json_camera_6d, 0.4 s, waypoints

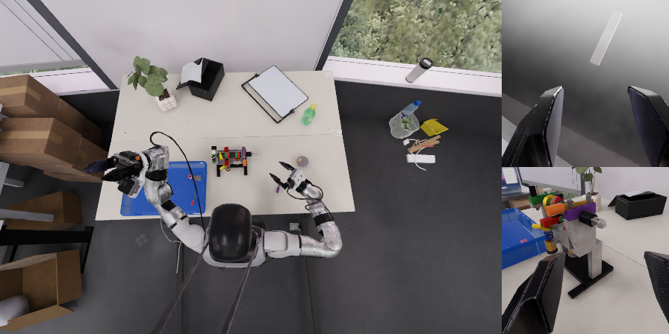R 105 9 898, -78 -58 25, 63 -74 25, 59. L -337 13 485, -36 20 -91, 89 35 -28, 48. Camera 1053, 1 -30 -95
{"right": {"position": [0.105, 0.009, 0.898], "rotation": [-0.038, -0.350, -0.936, 0.627, -0.738, 0.250], "gripper": 0.059}, "left": {"position": [-0.337, 0.013, 0.485], "rotation": [-0.266, 0.914, 0.306, 0.893, 0.353, -0.280], "gripper": 0.048}}

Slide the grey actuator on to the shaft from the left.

{"right": {"position": [0.105, 0.009, 0.898], "rotation": [-0.038, -0.350, -0.936, 0.627, -0.738, 0.250], "gripper": 0.060}, "left": {"position": [-0.446, 0.032, 0.539], "rotation": [0.171, 0.947, 0.271, 0.675, 0.088, -0.732], "gripper": 0.047}}
